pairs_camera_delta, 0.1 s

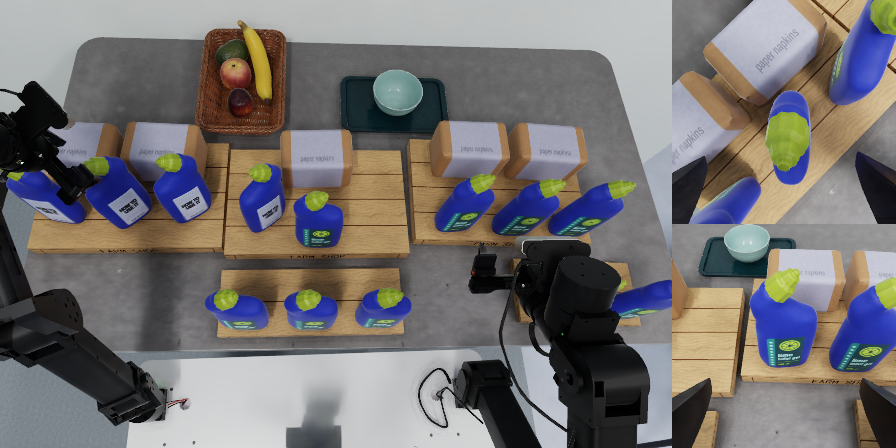R 268 40 685, -5 -51 86, 100 0 6, 87. L -420 -101 725, 17 0 98, 71 69 -12, 87. Camera 932, 6 -37 -93

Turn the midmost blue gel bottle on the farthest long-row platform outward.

R: rotation rx=+0.0 ry=+0.0 rz=+0.0 grip=-1 | L: position x=+0 y=+2 z=+9 rotation rx=-0.9 ry=+0.1 rz=+0.0 grip=+1
